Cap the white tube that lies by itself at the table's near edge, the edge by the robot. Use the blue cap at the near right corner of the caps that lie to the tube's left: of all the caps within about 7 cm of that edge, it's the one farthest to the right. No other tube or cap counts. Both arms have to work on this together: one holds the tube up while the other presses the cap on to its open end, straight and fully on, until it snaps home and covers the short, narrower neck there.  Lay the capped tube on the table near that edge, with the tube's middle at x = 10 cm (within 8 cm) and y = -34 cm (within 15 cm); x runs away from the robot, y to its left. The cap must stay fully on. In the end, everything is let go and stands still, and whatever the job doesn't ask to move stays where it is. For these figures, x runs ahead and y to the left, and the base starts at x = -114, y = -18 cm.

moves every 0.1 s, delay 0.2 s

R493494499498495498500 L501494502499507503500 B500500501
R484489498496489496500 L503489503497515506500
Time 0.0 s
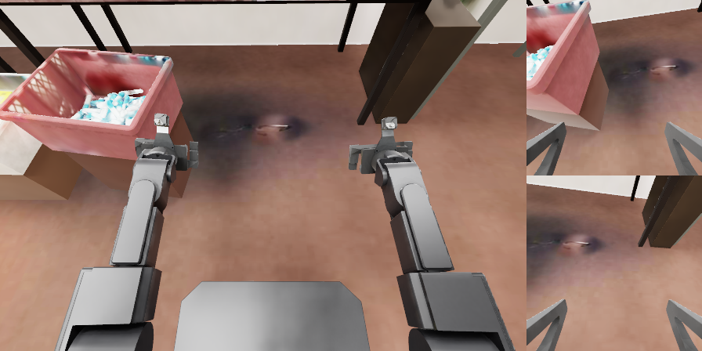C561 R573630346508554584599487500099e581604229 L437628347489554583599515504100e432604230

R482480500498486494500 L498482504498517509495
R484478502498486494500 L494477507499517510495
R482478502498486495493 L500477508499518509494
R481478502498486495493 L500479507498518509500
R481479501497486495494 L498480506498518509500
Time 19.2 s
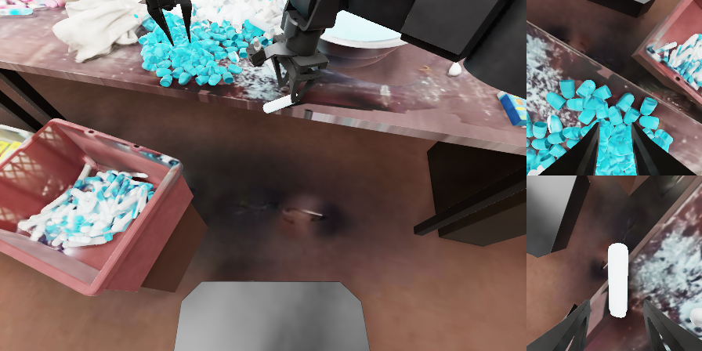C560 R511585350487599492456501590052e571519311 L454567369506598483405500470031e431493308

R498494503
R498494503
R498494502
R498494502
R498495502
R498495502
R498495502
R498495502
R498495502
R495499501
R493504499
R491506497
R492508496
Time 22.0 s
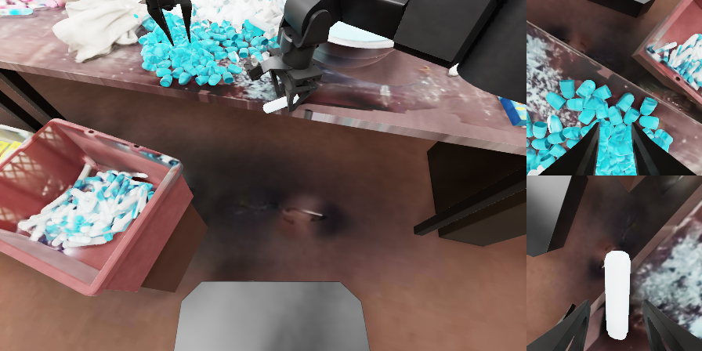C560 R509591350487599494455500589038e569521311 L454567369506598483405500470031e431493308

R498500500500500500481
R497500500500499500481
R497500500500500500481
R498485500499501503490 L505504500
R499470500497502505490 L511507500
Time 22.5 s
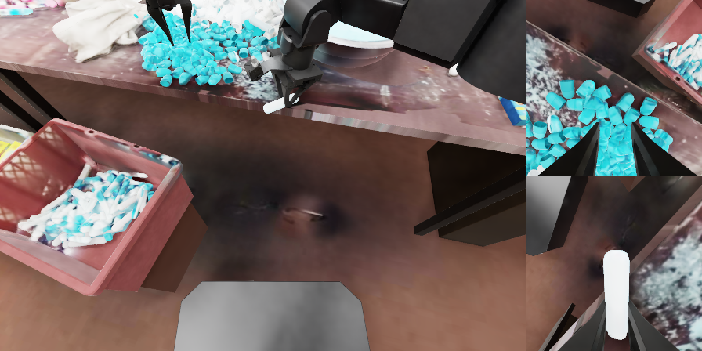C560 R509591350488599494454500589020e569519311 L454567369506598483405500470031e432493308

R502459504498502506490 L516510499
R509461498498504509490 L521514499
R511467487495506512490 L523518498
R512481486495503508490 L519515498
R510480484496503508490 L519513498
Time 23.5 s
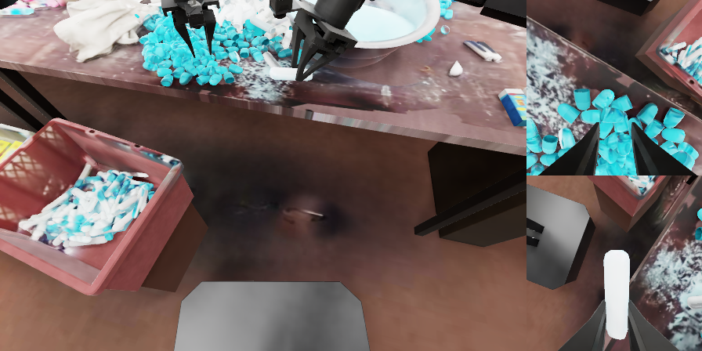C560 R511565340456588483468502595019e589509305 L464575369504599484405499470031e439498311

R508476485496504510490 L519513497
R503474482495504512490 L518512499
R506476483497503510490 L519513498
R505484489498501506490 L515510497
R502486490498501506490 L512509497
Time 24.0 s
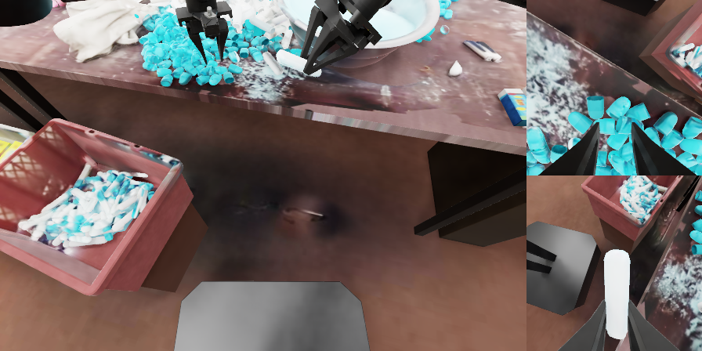C560 R514555332439577480474505596019e600508300 L471579369505599484405500470031e443501312

R501484491497502507490 L512507499
R504485491498502506490 L513509498
R504488493499502505490 L513509497
R502488492499501505490 L511508497
R502489493498501505490 L510507498
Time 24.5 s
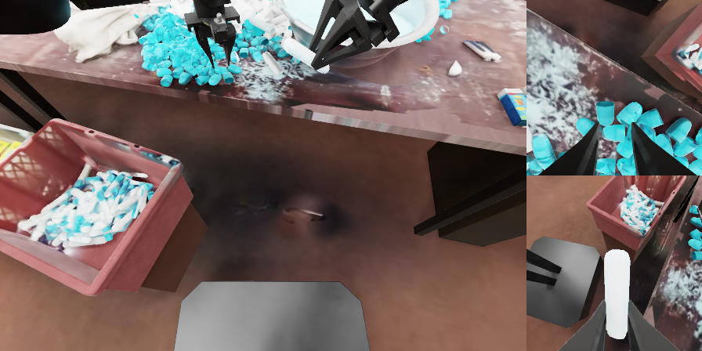C560 R515550328433571479476506597019e605508296 L473581369505599484405500470031e445503312

R503490494498501505490 L510507498
R503491495498501504490 L511507497
R503491495498501504490 L511507497
R502495496 L509506497
R501496498 L508505497
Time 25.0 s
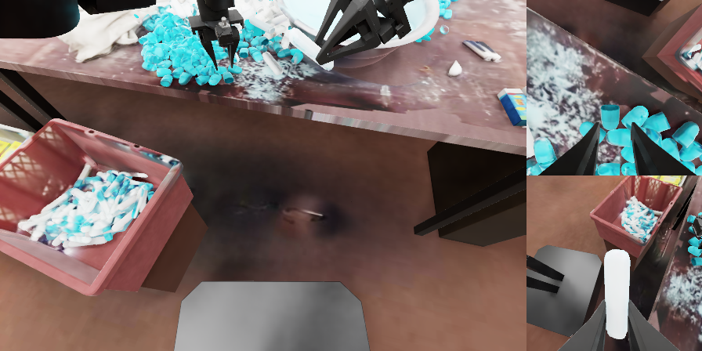C560 R515547326429567478476507597019e608508294 L475582369505599484405500470031e447504312

R501497499 L507504498
R501496499 L507504498
R501496499 L507504497
R501497499 L507505497
R501497499 L508505497
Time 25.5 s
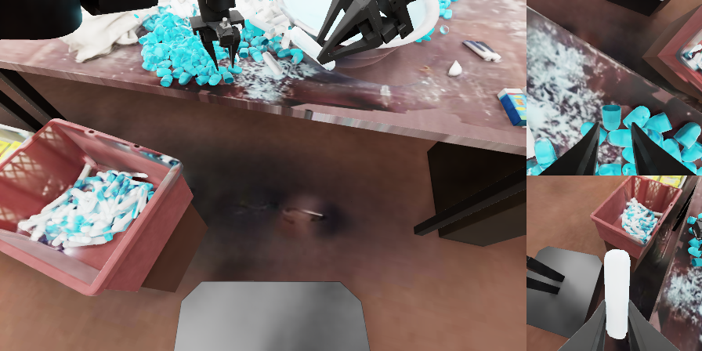C560 R516547326429567478477507597019e609508294 L475582369505599484405500469031e447504312

R501497499 L508505497
R501497499 L508505497
R501497499 L507505497
R501498499 L507504497
L505504497
L505502498
L505502498
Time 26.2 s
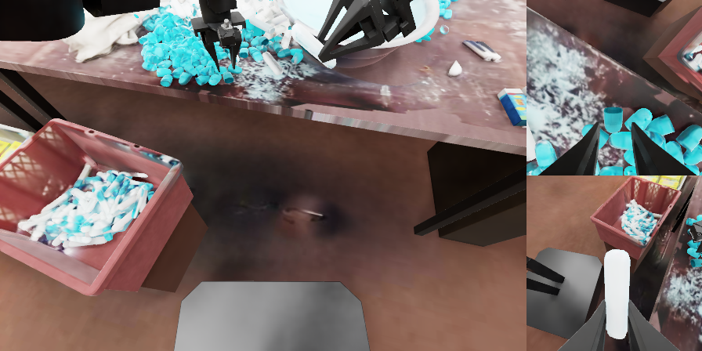C560 R516546326428566478477507597019e609508293 L475583369505598483405500469031e448504312

L505502498
L505502498
L505503498
L504503498
L502502498
L501501499
hold
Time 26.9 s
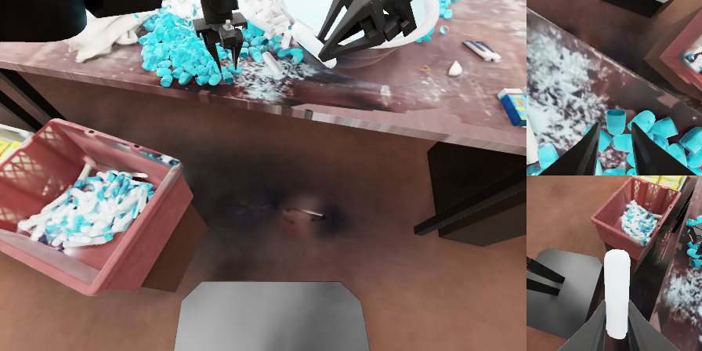C560 R516545326428566478477507597019e609508293 L476583369506598483405500470031e448505312

L501507499
L502513499
L502513498500501500500
L501511499
L501507500
L501507500
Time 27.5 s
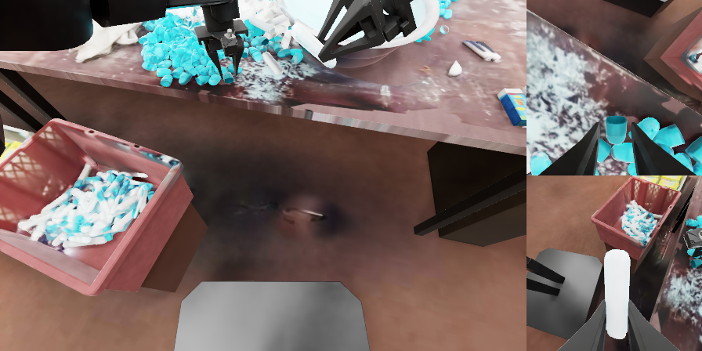C560 R516546326428566478477507597019e609508293 L477587368505598483405500470031e448507313

L501508500
L500507501
L499505503
L498504505
L498503505
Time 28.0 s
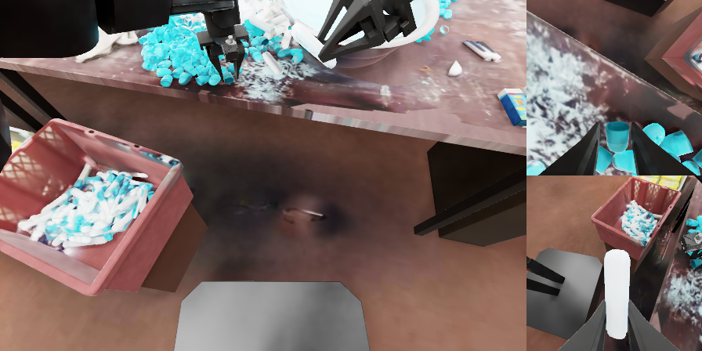C560 R516546326428566478477507597019e609508293 L477589369506598483404501470031e449509313

L498503503
L497503502
L498503501
L498503500
L499502500
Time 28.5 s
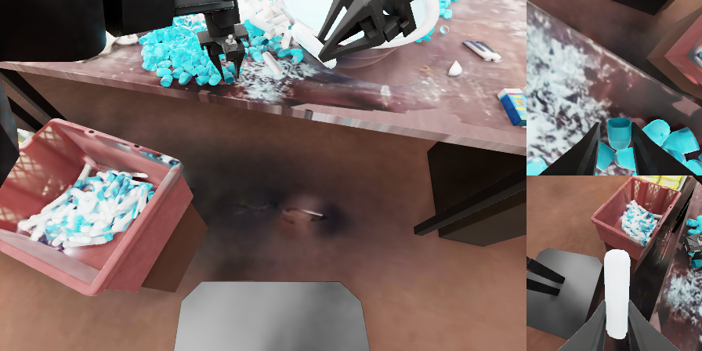C560 R516546326428566478477507597019e609508293 L477590370507598484405502470031e450510313

L498502500
L498502500
L498502500
L498502500
L498502500
L498502500
L499502500
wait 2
L499501500
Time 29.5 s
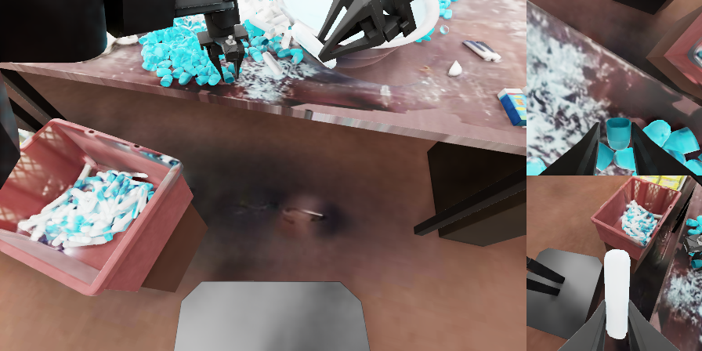C560 R516546326428566478477507597019e609508293 L477590370506598484405501470031e450510313

L499502500
L499502500500500500469
L499502500500500500469
L499501500500500500480
L499501500500500500480
L499502500500500500480
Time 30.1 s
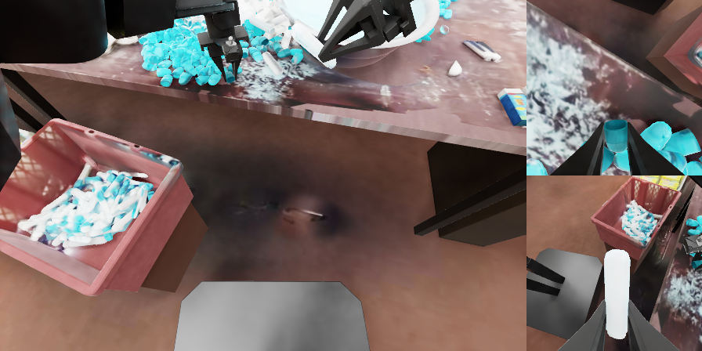C560 R516546326428566478477507597019e609508293 L477590370506598484405501470021e450509313

R498500500499501502490 L499487497497497498490
R496500501498502505490 L500472494495495495490
R496500501498502505490 L499462497496494494490
R496501502497503505490 L499463493495492492490
R495499502497503507490 L495474488493487489490
R494500502496503508490 L495484481490487488490
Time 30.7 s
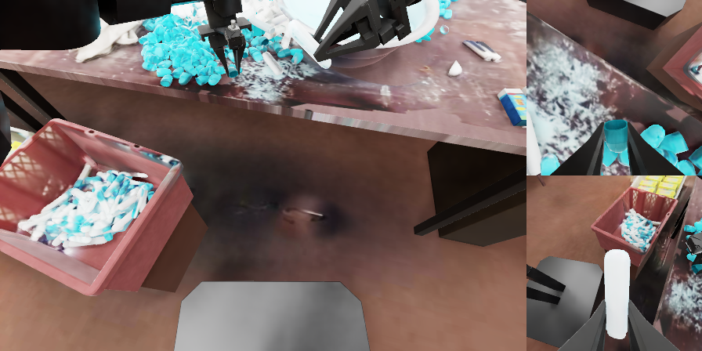C560 R513545326422559478479509597019e609511293 L480581366514596476407504463021e448506312

R494501503496504508490 L498486478490488489490e472490495
R494500503496504507490 L502485477490489488490e472490494
R495500503497504507490 L498482479492490490490
R495500503497504508490 L498482479491487489490
R495501501497503507490 L499483478491488489490
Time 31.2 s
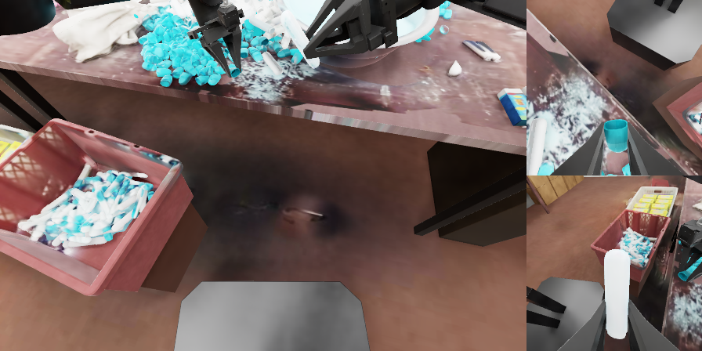C560 R510544327413545479484514598019e610516293 L482575355537585464419511443021e437503311

R495502501497503507490 L502484477491489488490
R494501502497503507490 L502488475490489487490
R494502502497503507490 L500489475489488488490
R493501501497503507490 L499487476490488488490e462515486
R492501501497503507490 L501485477491488487490e463515484
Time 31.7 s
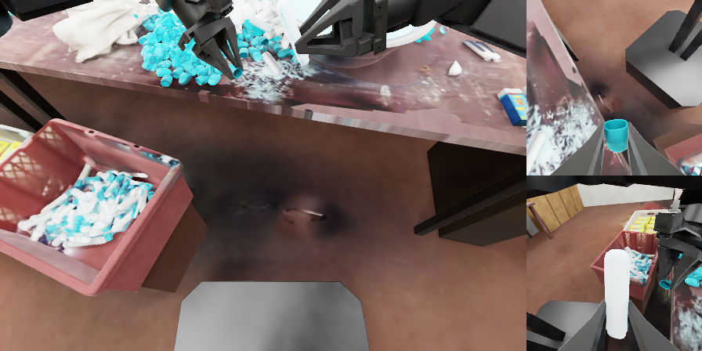C560 R507543327406529482487519597019e611522292 L485568343559570461436512424021e421507306

R491501500497502507490 L494488480492488491490
R491501500497502507490 L496487478490488488490
R490501500497502507490 L495491477490488490490
R488501498497502507490 L495491477491488491490e471490481
R487501498497502507490 L493494474491490493490e472488481
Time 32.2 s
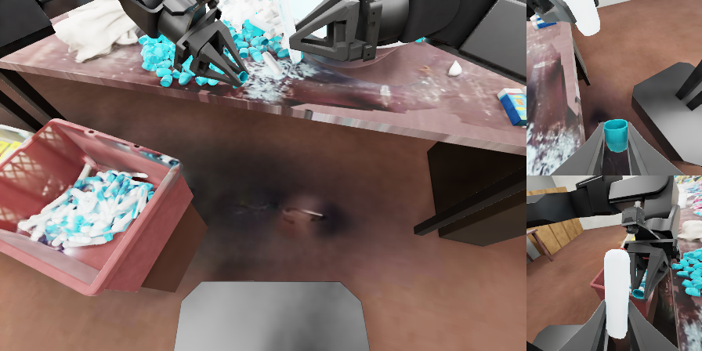C560 R505542329402514488491525596019e611529291 L490560332581546465456509410021e406514300

R488500497497501508490 L497490475490490492490
R488500498498501508490e493520500 L502488480491490491490
R487501499498502507490 L502493485490490491490
R487500499497502508490 L502496490489489490490
R488499497497501508490 L502500494489489491490
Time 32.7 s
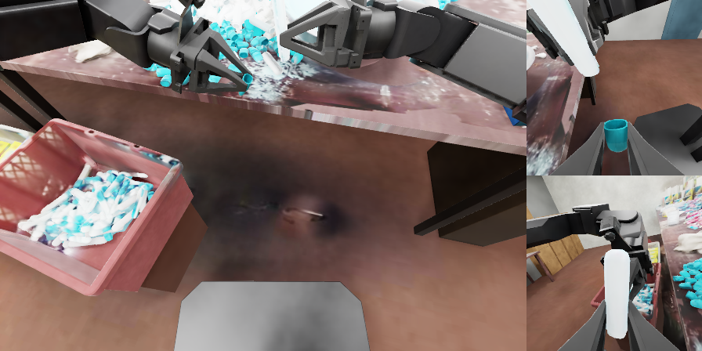C560 R501542330400499494493530595019e609536290 L493555324594526476476499403021e397514293

R488499498497502508490 L503500495489489491490
R490501497499500504490 L505497499489488490490
R493501496 L504498499489489490490
R495499499 L504499498490490491490
R495499499 L503498499491491492490
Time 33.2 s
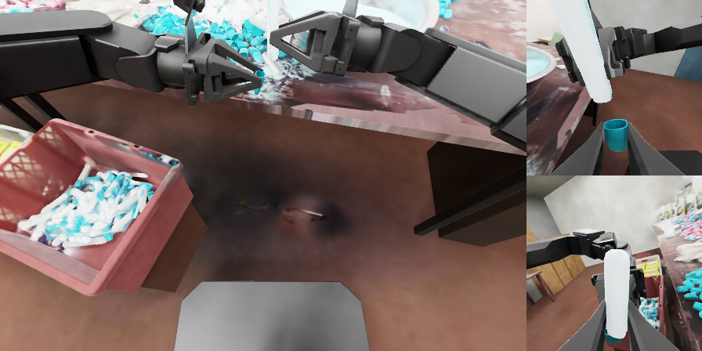C560 R499541330401488497493534594019e608541289 L498554325600506493494483402021e394519291

R495499499 L501497498493493493490
R495499499 L500497500494492494490
R495499499 L500496501493492494490
R495499499 L500495500493493493490
R497499500 L498495501495494494490e494511493
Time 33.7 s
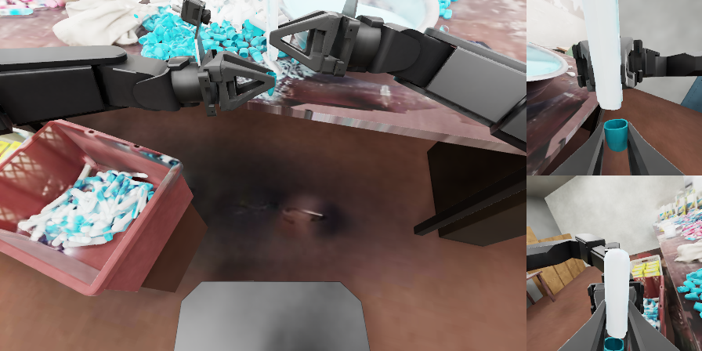C560 R498542330401489497493534594019e608541289 L502554325600495506505470405021e393524290

L497496500498497497490e494508493
L495496501
L494496502
L494496502
L494497502
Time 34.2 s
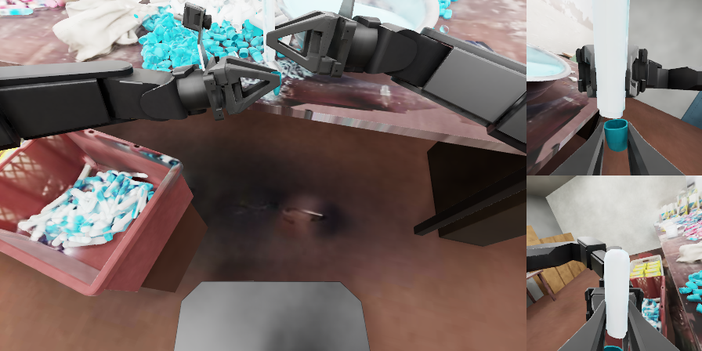C560 R498541330401488496492534594019e607542290 L503554325599490511507466406021e393527289

L494497502
L494497502
L494497502
L494497502
L494497502
L496498501
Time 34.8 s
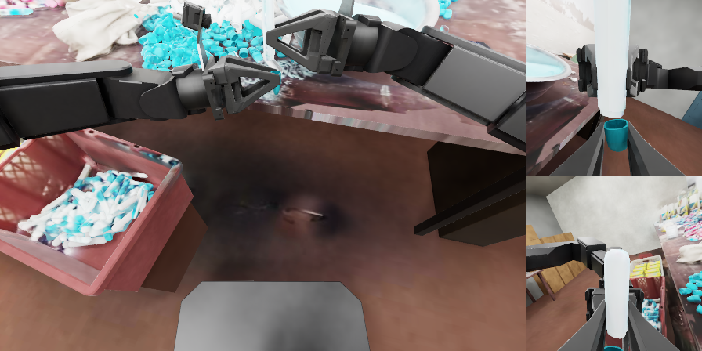C560 R498541330401488496492533594019e607541290 L502553325599490511507466406021e393527289

L498498501
hold
hold
L499499501
L499498501
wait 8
L499498502503500500490
L498496503506500501490
L497495505509500502490
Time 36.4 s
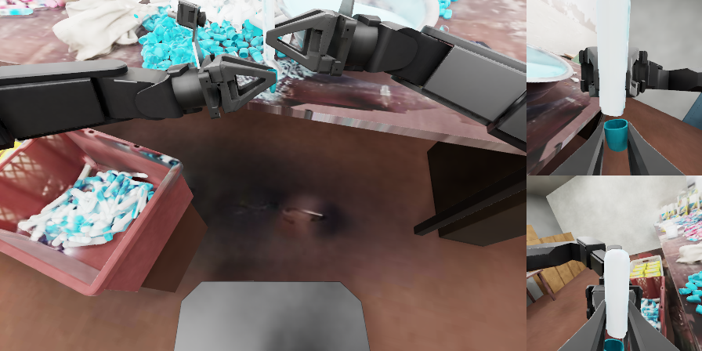C560 R498541330401489496492533594019e607541290 L501553325599490512508466406021e392527288

L497493506510499501490
L498493506507499500490
L498496505
L499496505
L499494506
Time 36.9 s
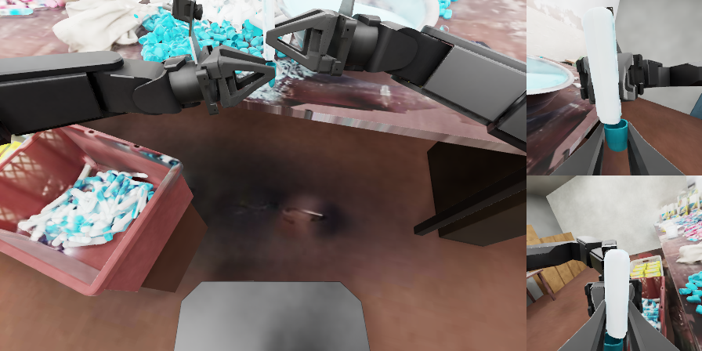C560 R498541330401488496492533594019e607541290 L501551326599490511508475403021e391526288

L499492505
L499491505
L499489505
L500489505
L500491505
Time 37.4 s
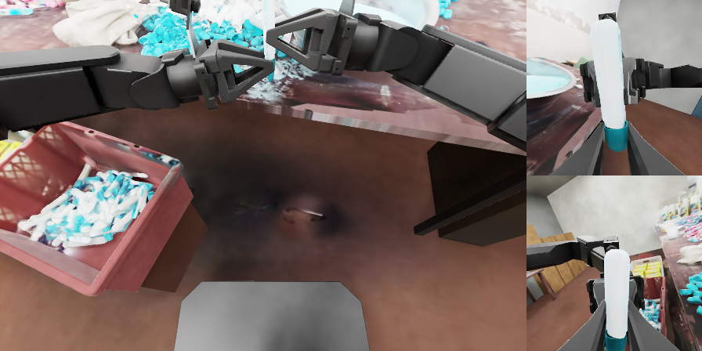C560 R498541330401488496492533594019e607541290 L500549327599491511508476403021e391525288

L500492504
R499503499 L500493503
R500503499 L500494503
R500502499 L500494503
R500502499 L500494504
R500502499 L500494503
R500502499 L500493503
R500502499 L500493503
R500503499 L500494503
R500502499 L500494503
R500502499 L500494503
R500502499 L500494503
L500494503
R500502499 L500494503
R500502499 L500497501
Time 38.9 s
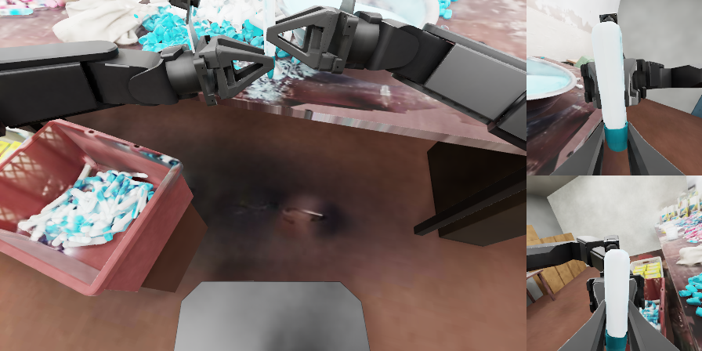C560 R498540330401488496492532594019e607541290 L500548328599491511509476403021e391524288

L500498501
L500498501
L500498501
L500498501
L500498501
L500498501
L501498501
L501498501
L500498501
L500498501
L500499501500500500528
L501500500500500500528
L501501500500500500524
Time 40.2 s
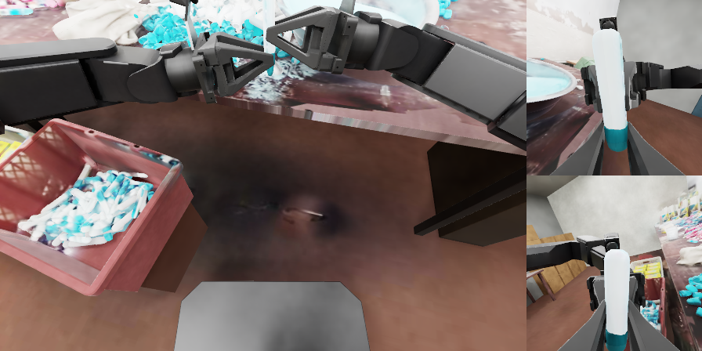C560 R498540330401488496492533594019e607541290 L500547328599490511508477403024e391524288

R501495502 L501508498499500501506
R501494502 L501511497
R501496501 L501511497
R501496501 L486513495
R501496501 L471514494
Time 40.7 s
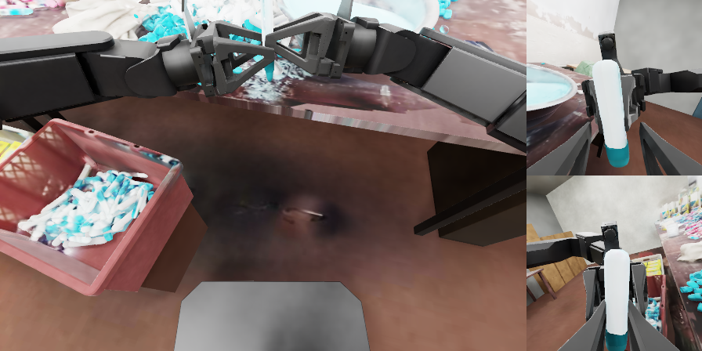C560 R497542329401489495492534594019e607541290 L500544328599488511508478403048e390523287

R501496502 L474516498499499503500
R515498499501501494490 L476516497499498504500
R530500497501501487490 L475514489498500503500
R531493498501501490490 L476514490498500502500
R530492498502502489490 L477514487498500503500
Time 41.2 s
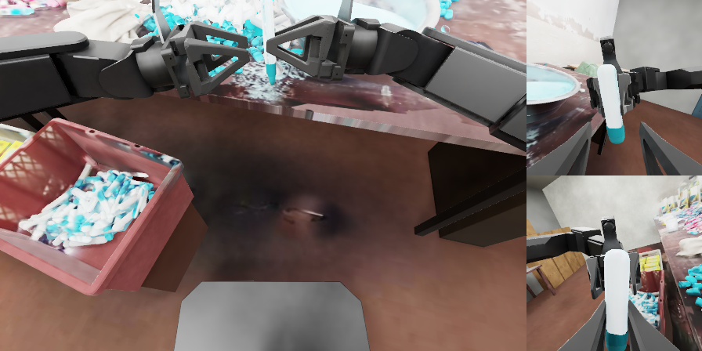C560 R502544328400499495495535594019e610539288 L489544327599488511508478403048e385521281

R528497492501500486490 L478514482498501503500
R525495492501499490490 L479514484498500503500e485505479
R529493497502501490490 L477514484498499502500e485506477
R530498494501500487490 L478512479
R525494495501501491490e515486485 L480513483498501502500
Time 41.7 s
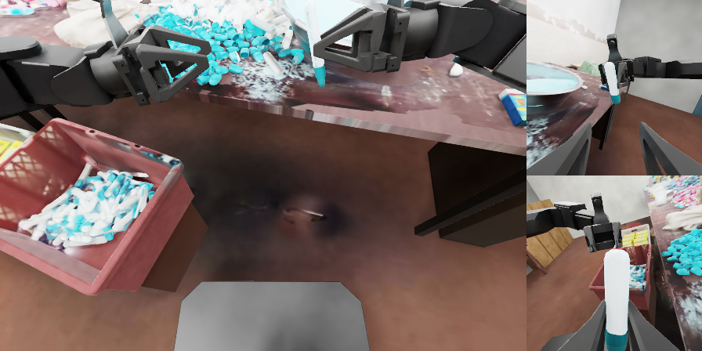C560 R516546327402521497505533594019e621528281 L478544322599488511509479403048e378519273

R528494497501502490490e515487483 L491512491498500503500
R529495493501500487490 L501513494498501502500
R525493495502500491490 L502512494498501502500
R528491498502501491490 L502513495497501502500
R530499494501500486490 L502512495498501502500
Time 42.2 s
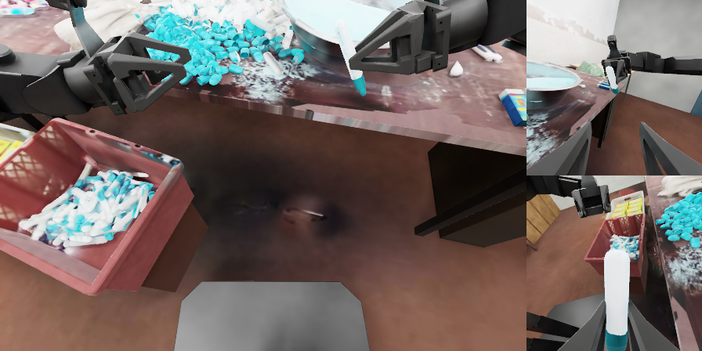C560 R530546326409543500514530594019e627521274 L472544319599488512509479403048e374519268

R525495496502501490490 L502513495
R526493496502501491490 L502512495498501502500
R530498492500500487490 L502512495498501502500
R525494495501501490490 L502512495
R526493496502501490490 L502512495498501502500
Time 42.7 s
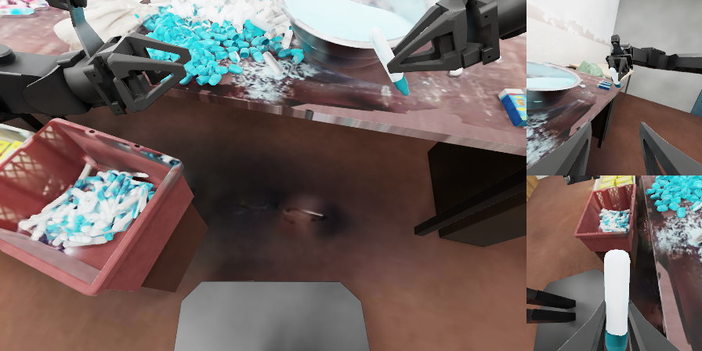C560 R544549323423563499520526594019e632514267 L472544319599488512509479403048e374519268

R529498493501500487490 L502512495498501502500
R524496495501501491490 L502512495498501502500
R526497497502501490490 L502512495
R530501496501500485490e505496489 L502512495498501502500
R523498499502501490490e504496491 L502512495498501502500
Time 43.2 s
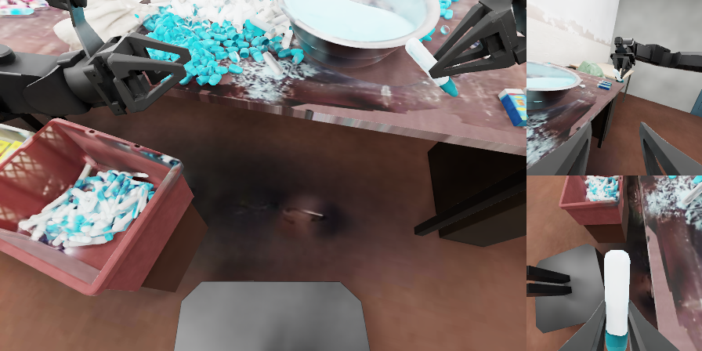C560 R558550321437578501526521594019e635510261 L472544319599488512509479403048e374519268

R520499503503501491490 L502512495498501502500
R528507504502500484490 L502511495
R530512508502501486490 L502507496
R530516513502502490490 L501505498
R528517513500503492490 L501504498
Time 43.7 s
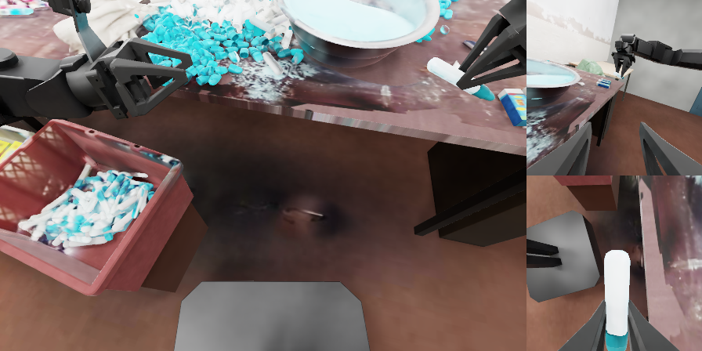C560 R570555321459591502529511595019e636508260 L472545319599489511508478403048e374520268

R524522515499503493490 L501504499
R519528518500502493490e493498513 L501504499
R515530520499502494490e491498517 L501504499
R514526521500500493490 L501504499
R514522524501501493490 L501503499
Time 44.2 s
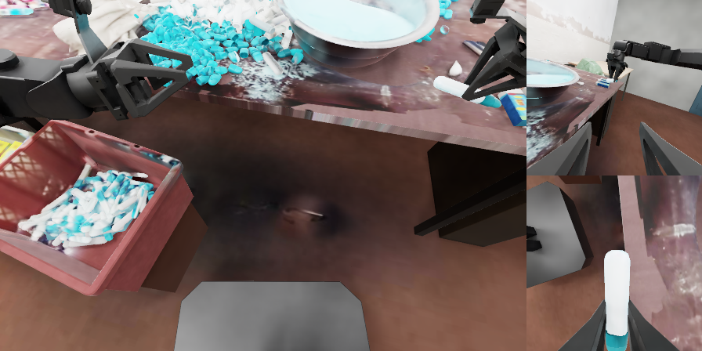C560 R582568327473596502533507594019e634509263 L472545318599489511508478403048e374520268

R513526522500502494490 L501503499
R513529519499501494490
R511526516499501495490
R509520516500501496490
R507516512500501497490
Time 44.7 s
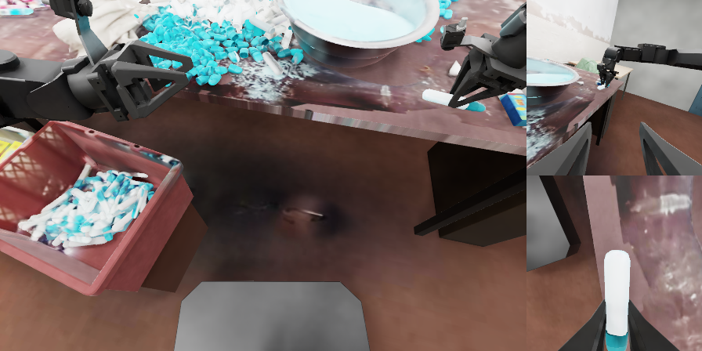C560 R589579337485599505534501594019e630512271 L472546318599490511508478403048e374520268

R506513511500501497490
R502512506
R499511503
R498510501
R499509501
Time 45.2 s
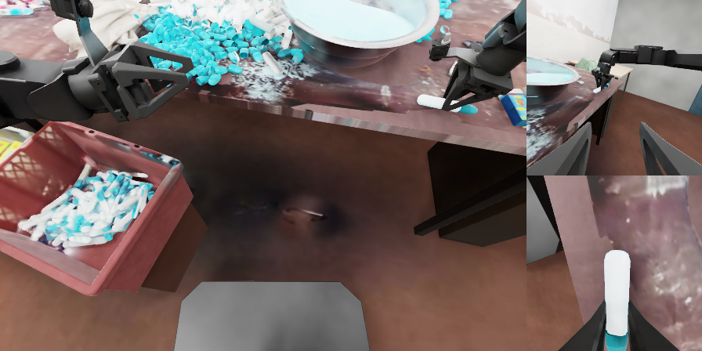C560 R592586341489599505534499594019e628514274 L472546318599490511508478403048e374520268

R498506502
R498507502
R498507502
R497506502
R498503502
